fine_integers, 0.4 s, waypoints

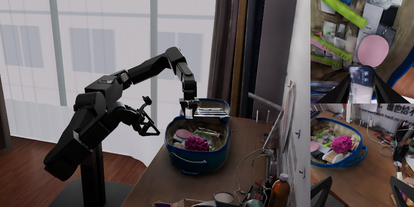R 472 -352 269, 74 40 -54, 48 -88 1, 99. L 561 49 173, 4 -6 -100, -97 -25 -2, 38. Base. Camera 779 -1547 827, -23 91 -34, 97 24 0
47181,-35223,26868,-24878,-6333,-13703,9900,56069,4881,17338,24646,-19118,1006,3780,0,0,0

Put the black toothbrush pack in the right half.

47185,-35218,26882,-24880,-6339,-13715,9893,52989,46,16258,21727,-22558,709,0,0,0,-2
